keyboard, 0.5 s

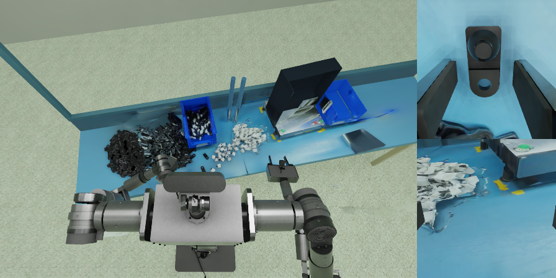R 385 1214 494, 1 36 93, 100 3 -3, 80. L -234 1312 414, 0 100 0, -46 0 -89, 34. Camera 1332, -1 89 45, 100 1 0

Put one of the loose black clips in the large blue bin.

L> a1 f5
